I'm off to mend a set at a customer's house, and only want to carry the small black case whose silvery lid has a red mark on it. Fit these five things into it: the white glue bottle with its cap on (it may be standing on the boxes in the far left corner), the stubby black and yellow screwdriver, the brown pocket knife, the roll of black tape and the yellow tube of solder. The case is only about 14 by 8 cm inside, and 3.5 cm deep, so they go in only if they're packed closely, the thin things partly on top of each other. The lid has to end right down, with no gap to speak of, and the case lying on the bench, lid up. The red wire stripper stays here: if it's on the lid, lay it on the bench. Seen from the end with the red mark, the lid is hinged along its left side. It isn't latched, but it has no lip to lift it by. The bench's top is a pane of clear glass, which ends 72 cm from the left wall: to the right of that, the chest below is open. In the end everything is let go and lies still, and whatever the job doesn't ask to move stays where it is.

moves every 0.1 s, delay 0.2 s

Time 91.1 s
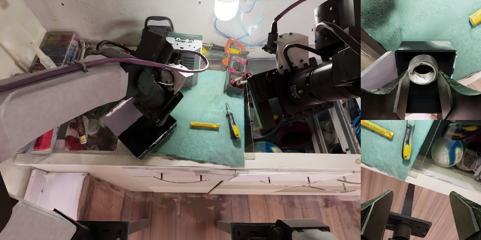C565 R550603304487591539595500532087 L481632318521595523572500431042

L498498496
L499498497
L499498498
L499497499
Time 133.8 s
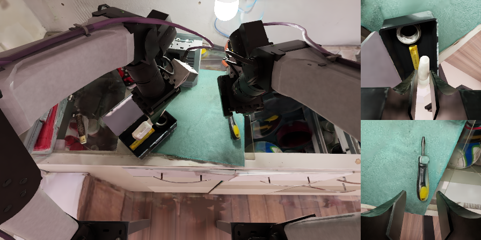C565 R535629318497595530599499513046 L480623311517598495562485423018

L495499491497500502490
L496499493497500502490
L497498495
L498498498
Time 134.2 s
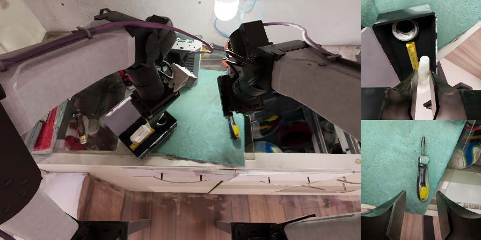C565 R535629318497595530599499513046 L479624309515599492563484424018

L500498500
L501498501
L501498502
L501498502
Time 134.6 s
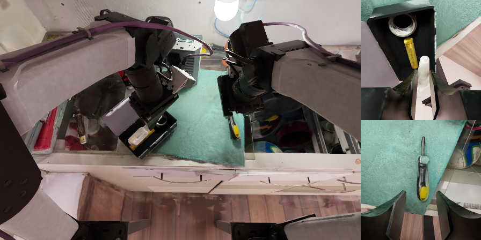C565 R535629318497595530599499513046 L478624308513599490563484424018

L501498502
L501498502
L501498502
L501498502
L501498502
L501498502
L501499502
L501499502
L501499502
L501499502
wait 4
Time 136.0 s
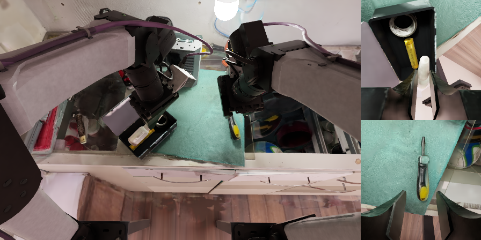C565 R535629318497595530599499513046 L478623308514599491563484424018

L501502499499500501490
L501504499497500503490
L502507499496500505490
L501511498493500506490
L499515495491500508490
L497516494490500509490
L497514494491499509490
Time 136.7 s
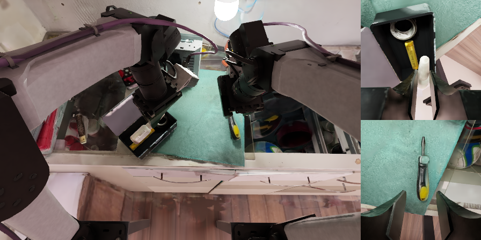C565 R535629318497595530599499513046 L480624309511599489562485423018

L497513494491499509490
L496513493492499508490
L495514493493499507490
L495514492494499505490
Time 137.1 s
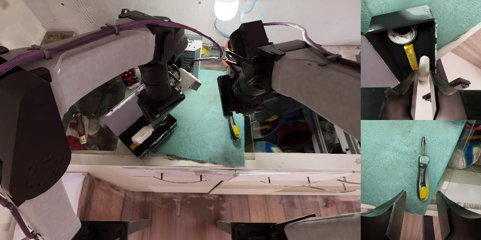C565 R535629318497595530599499513046 L480627309505599484563484424018

L495514493495499504490
L495515493496499503490
L495517492496499503490
L495520492496499503490
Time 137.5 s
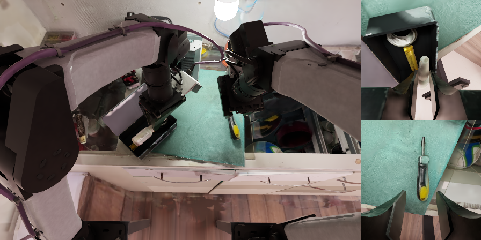C565 R535629318497595530599499513046 L480628309503598482564484424018

L496522491496500503490
L496522492497500503490
L497523492497500503490
L497523492497499503490
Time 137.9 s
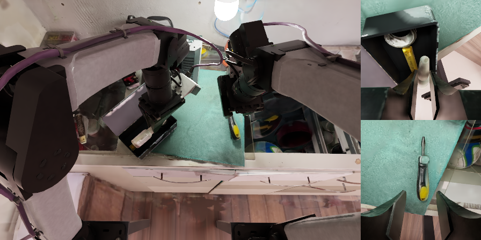C565 R535629318497595530599499513046 L480630308502598481564484425018

L497522492497499502490
L497522491497499502490
L497522491497499502490
L498520492497499502490
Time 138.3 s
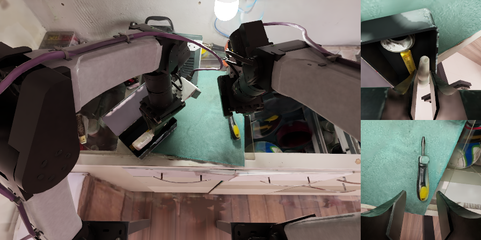C565 R535629318497595530599499513046 L480632307502598481564484424018

L499518493497499502490
L498516494497499502490
L496515493497499502490
L495515494496499502514
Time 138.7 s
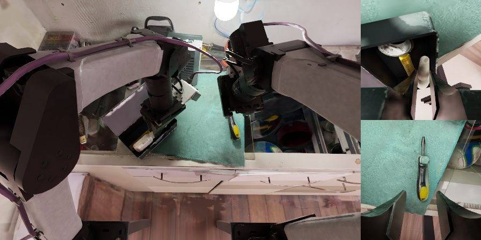C565 R535629318497595530599499513046 L480634307502598481564484425018

L494514494496499502508
L494514494496499502506
L495514494496499502500
L495513494496499502500
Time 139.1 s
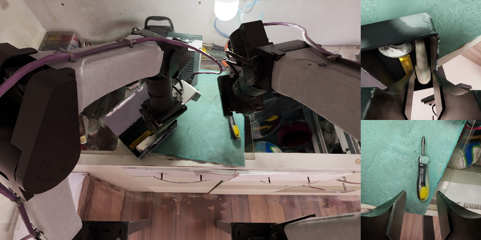C565 R535629318497595530599499513046 L480635307502598481564484425027

L495513494496499502500
L495513494496499502500
L495512494497499502500
L497508495
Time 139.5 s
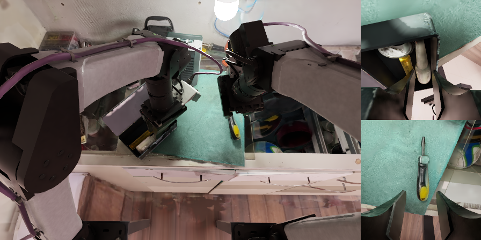C565 R535629318497595530599499513046 L480635306501598480564484425026

L499504498
hold
hold
hold
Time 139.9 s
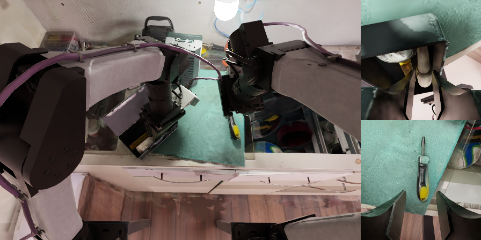C565 R535629318497595530599499513046 L479638305499598478564484425026

hold
R501503504 L501495500
R501506508 L501491500
R501515509 L501480502
R501525510 L501469503
R501533510 L499455503
R502539507 L497446502501498499500
R502535504 L489445495503495498500
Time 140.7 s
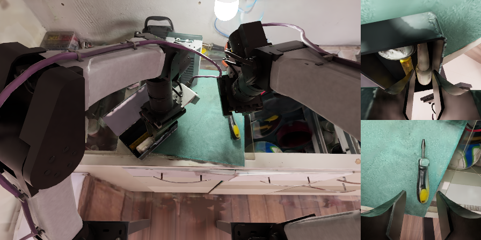C565 R535631319496595530599500513046 L479635306500598479564484425026

R502528505 L483445490506492496500
R502519506 L475448484510487494500
R502516505 L470456477512484493500
R502515503 L468465475514482493523
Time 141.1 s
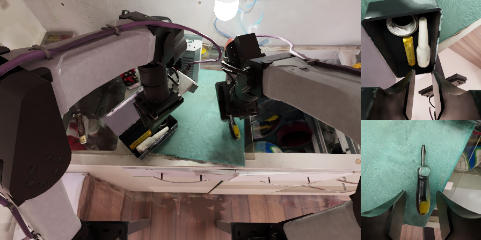C565 R535637320497595530599499513046 L477624306503598482568485428026

R503515501 L472470480517481492523
R503515500 L474475490519481492515
R503515499 L475478497520480492500
R503513499 L474484505520480494500
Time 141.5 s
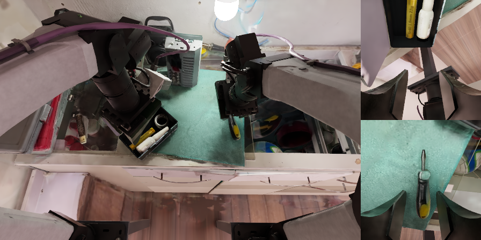C565 R535638321496595531599500513046 L466615296510599494579488440048

R502507500 L473488509520480495500
R500501502 L471490514521480497500
L469490517521479499500
L468490520522479501500
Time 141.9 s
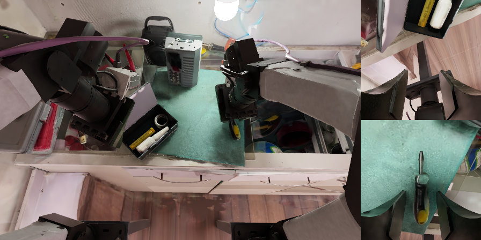C565 R536641320497595530599499513046 L456612294515598510590491457048

L466490521522479503500
L464490521523479504500
L463488522523478505500
L462491526523478507500
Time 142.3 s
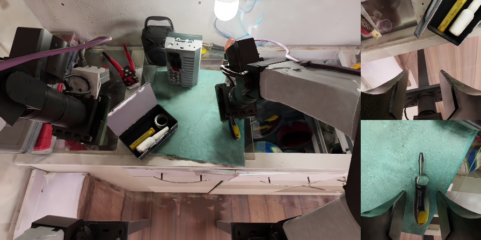C565 R536641321497595530599499513046 L447612295512596526597494477048

L461494530522478508500
L462501536520478509500
L463505541519479509500
L469503540517483509500
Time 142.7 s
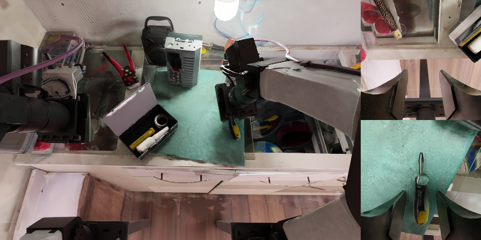C565 R536641321497595530599499513046 L437615298501592539600500498048

L470507543515483509500
L472507543515484509500
L472508541514485509500
L475503536514487508500
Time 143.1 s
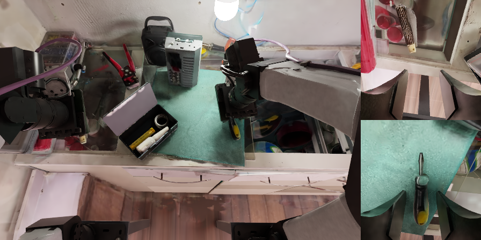C565 R536641321497595530599499513046 L430621305490590543599505514048

L478499533514489507500
L480496530513491507500
L482496527511492506500
L483496524510493506500
